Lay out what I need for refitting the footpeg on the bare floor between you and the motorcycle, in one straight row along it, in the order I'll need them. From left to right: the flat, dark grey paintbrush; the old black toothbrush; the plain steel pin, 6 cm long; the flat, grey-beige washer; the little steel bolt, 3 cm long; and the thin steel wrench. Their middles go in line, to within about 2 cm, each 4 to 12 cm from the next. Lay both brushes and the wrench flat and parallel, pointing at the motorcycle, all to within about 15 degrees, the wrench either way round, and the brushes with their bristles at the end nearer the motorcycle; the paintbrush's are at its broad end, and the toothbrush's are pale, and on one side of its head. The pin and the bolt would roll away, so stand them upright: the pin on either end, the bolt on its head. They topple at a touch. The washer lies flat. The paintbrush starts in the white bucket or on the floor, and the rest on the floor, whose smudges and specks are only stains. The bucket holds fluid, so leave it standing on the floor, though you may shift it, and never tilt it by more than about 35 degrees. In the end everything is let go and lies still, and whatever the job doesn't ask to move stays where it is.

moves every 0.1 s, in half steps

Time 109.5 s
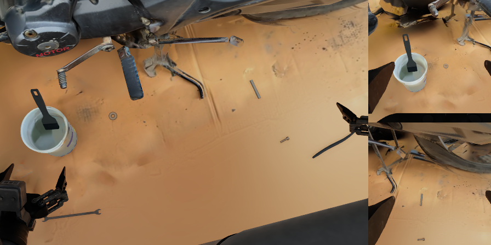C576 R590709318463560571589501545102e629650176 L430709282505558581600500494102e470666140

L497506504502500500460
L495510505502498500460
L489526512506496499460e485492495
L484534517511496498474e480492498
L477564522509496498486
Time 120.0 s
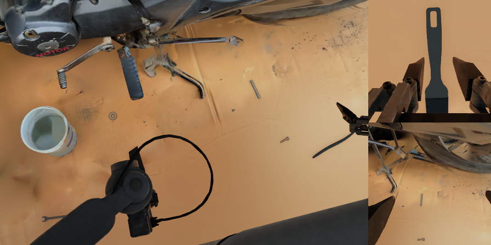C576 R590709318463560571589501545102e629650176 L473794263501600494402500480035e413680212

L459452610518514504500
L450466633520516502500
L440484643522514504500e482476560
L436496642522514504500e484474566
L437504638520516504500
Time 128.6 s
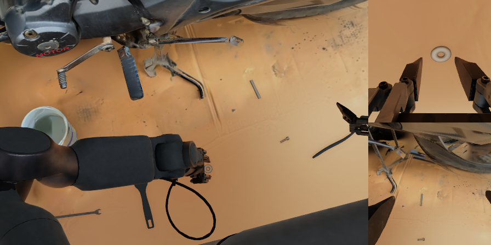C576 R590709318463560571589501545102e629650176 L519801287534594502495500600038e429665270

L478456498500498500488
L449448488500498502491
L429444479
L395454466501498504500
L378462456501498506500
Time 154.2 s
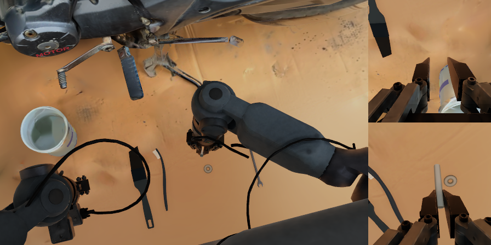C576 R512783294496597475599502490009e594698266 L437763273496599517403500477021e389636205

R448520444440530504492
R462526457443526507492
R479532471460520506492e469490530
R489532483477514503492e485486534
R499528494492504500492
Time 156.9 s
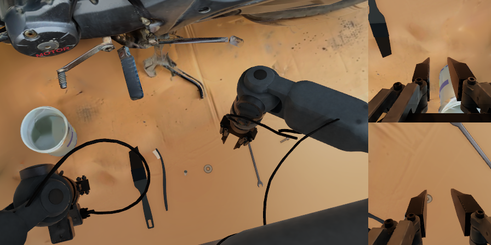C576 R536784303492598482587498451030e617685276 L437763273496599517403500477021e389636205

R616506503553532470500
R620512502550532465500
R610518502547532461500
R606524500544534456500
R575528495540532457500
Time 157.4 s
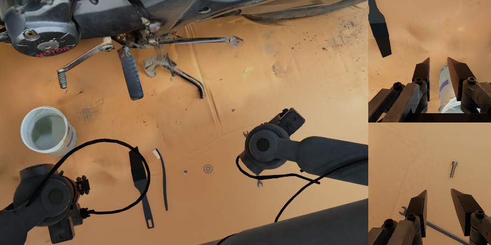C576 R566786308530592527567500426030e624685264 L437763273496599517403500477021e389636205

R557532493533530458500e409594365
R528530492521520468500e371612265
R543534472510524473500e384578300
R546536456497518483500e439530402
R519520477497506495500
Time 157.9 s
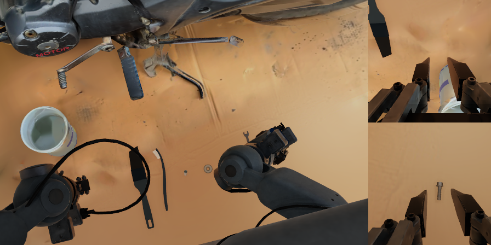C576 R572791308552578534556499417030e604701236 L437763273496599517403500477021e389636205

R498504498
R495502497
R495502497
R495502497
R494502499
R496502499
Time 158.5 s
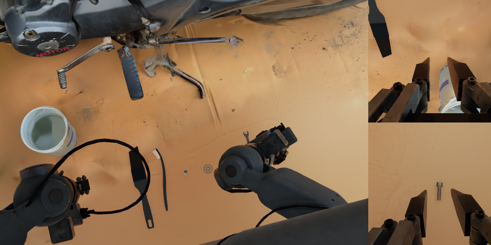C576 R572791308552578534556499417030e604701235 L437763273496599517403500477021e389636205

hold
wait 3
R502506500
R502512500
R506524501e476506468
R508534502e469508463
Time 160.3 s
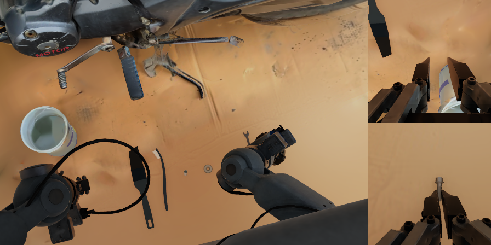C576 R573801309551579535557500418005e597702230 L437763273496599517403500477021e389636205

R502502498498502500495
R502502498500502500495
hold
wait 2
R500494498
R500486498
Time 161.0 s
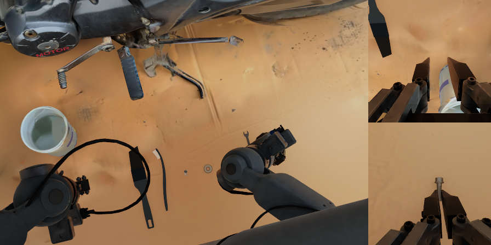C576 R574801308551579534557499418005e598702230 L437763273496599517403500477021e389636205

R493468496494502507495
R484450501493504515495
R467440499485514532495
R455442491478520548495e518492481
R445448497478526559495e517492479
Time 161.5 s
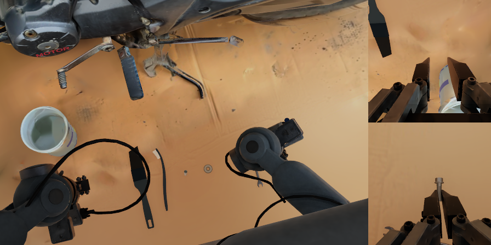C576 R567792303530594515547498412005e603700226 L437763273496599517403500477021e389636205

R443460490476528565495
R441472490478528567495
R445480489480528565495
R446490485484528566495e532484476
R442498482486528567495e536480473
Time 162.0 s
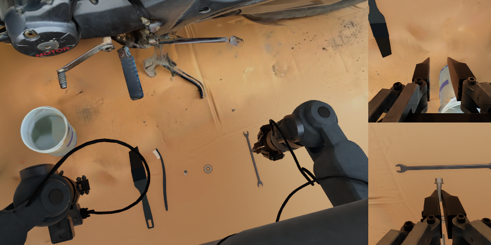C576 R548787298469595495524503403005e606698220 L437763273496599517403500477021e389636205

R456510477489526565495
R452516476492526568495
R457530473493524564495
R462540476494522558495e478506496
R475542483496516540495e481510510
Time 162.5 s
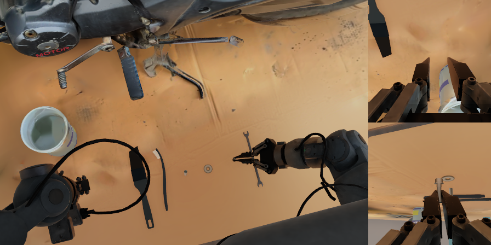C576 R536792292422563501502505400005e605697214 L437763273496599517403500477021e389636205

R488544489498510522495
R492528500500506510495
R495522503
R495512505
R494506507
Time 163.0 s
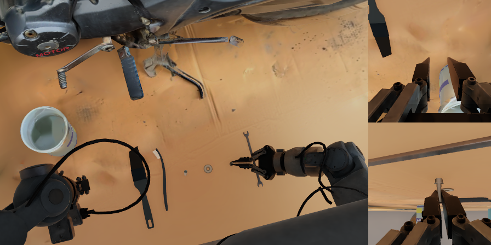C576 R535798291418557504498504400005e602699217 L437763273496599517403500477021e389636205

R495500505
R495500503
R495500503
R495500503
R495500503
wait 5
R500500500500498500523
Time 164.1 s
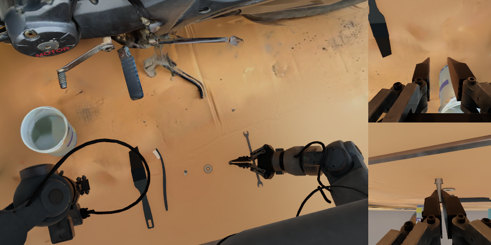C576 R534798292418557504498504400006e602699217 L437763273496599517403500477021e389636205

R500500500500500500523
R500500500500500500519
R500498500502500500505
R506494499
R511490498
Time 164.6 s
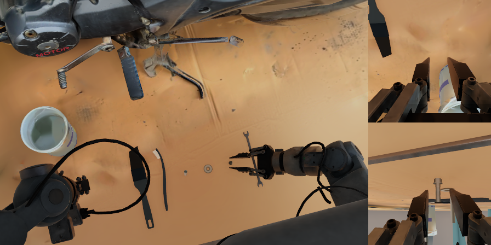C576 R534798291418557504498505400027e603698217 L437763273496599517403500477021e389636205

R527482499
R541474500
R564458507500496498500
R575446511499494496500
R595430534501486486500e545484507
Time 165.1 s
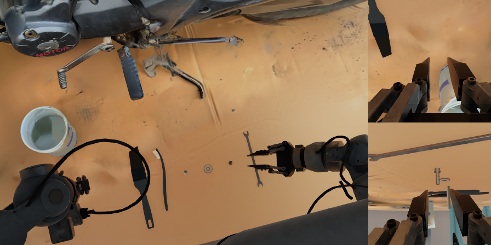C576 R548789292419559499503503400027e611695216 L437763273496599517403500477021e389636205

R604420542500478480500e550484527
R606408561505472475500
R605408565506466471500
R589420555508464469500
R578430549510464469500
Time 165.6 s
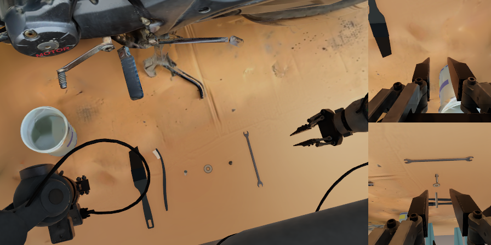C576 R574769303439577481530501405027e626689229 L437763273496599517403500477021e389636205

R553450531508466473500e572450566
R541462527509468475500e571444564
R524478513508478483500
R515486507504486489500
R504494501501492494500e521478517
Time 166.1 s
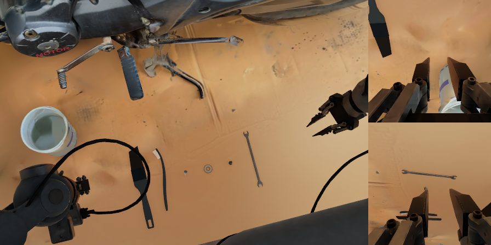C576 R582762307456586475548499412027e638680239 L437763273496599517403500477021e389636205

R501494504e518482512
hold
hold
hold
hold
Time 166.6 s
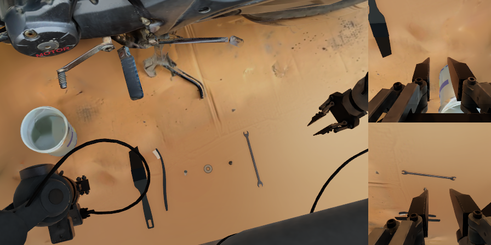C576 R582762308457587475549499413027e640678241 L437763273496599517403500477021e389636205

hold
hold
hold
hold
hold
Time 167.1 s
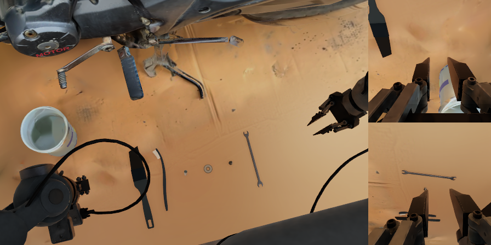C576 R582762308457587475549499413027e640678241 L437763273496599517403500477021e389636205

hold
hold
hold
hold
hold
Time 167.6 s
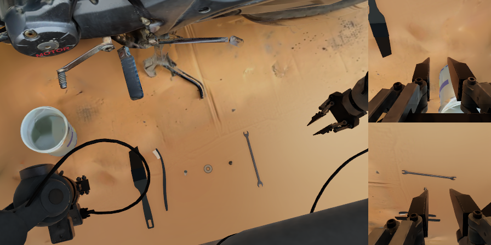C576 R582762308457587475549499413027e640678241 L437763273496599517403500477021e389636205

done
